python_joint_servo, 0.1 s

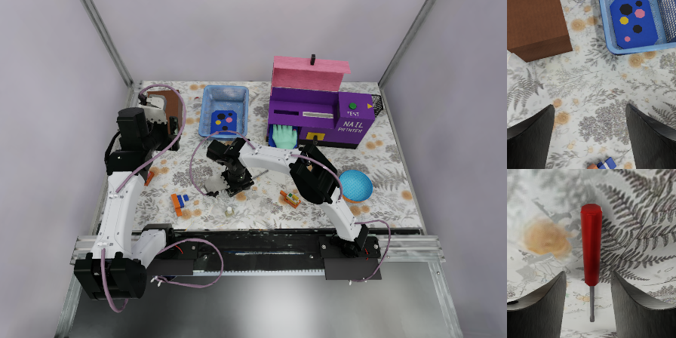R joints 59 131 102 -60 -5 -63, 235 54 17, -5 7 -100, 85 53 0, 41. L joints 1 54 54 -30 8 5, 302 290 241, 86 -13 -50, -15 -99 0, 70. Camera -193 41 940, 47 -2 -88, -1 -100 2
right.servo_j([1.031, 2.280, 1.788, -1.044, -0.090, -1.092])
right.gripper.move(0.041)
left.servo_j([0.017, 0.937, 0.939, -0.525, 0.148, 0.092])
left.gripper.move(0.070)

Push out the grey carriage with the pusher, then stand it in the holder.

right.servo_j([1.032, 2.279, 1.787, -1.034, -0.088, -1.081])
right.gripper.move(0.040)
